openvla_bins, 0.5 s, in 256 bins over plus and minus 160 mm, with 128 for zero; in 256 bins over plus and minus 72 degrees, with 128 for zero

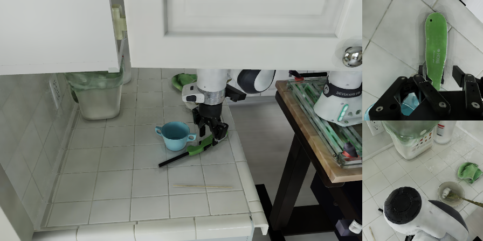R 95 61 1059, 2 78 62, 66 46 -60, 58. Camera 740, 0 -78 -62

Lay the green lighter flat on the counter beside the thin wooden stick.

128 133 132 128 128 128 166
